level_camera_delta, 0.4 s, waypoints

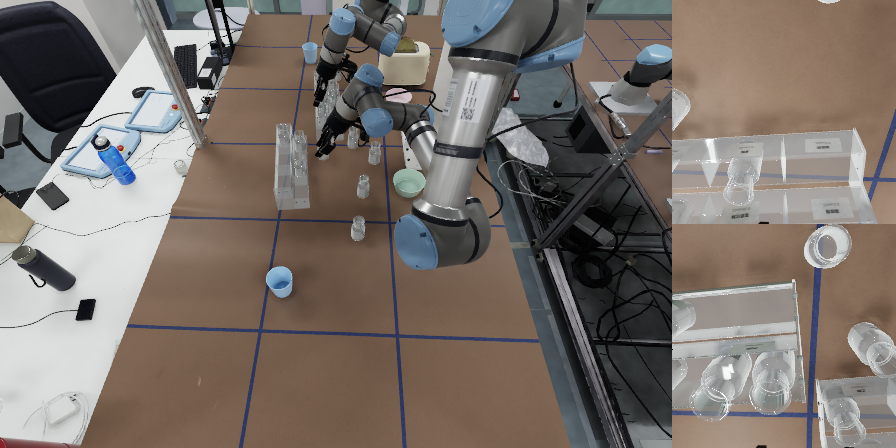R -83 797 1147, -34 94 2, -4 1 -100, 57. L -65 799 874, -50 87 1, -3 0 -100, 48. Camera 1000, -1 82 58, 100 1 0

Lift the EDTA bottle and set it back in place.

R478503604500500501495 L394499643500490500501
